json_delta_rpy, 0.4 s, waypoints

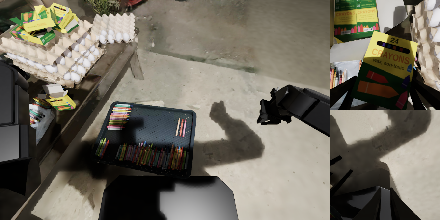R 487 -375 52, -4 6 -100, -36 -93 -4, 14. L 544 574 182, 27 55 -79, 90 -43 1, 79. Base. Camera 219 24 596, 50 0 -86, 1 -100 1

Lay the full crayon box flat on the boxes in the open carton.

{"right": {"position": {"x": 0.3, "y": 0.0, "z": 0.2}, "grip": 0.13}, "left": {"position": {"x": -3.0, "y": 90.4, "z": -2.5}, "rotation": {"roll": 1.0, "pitch": -0.2, "yaw": 9.0}, "grip": 0.69}}
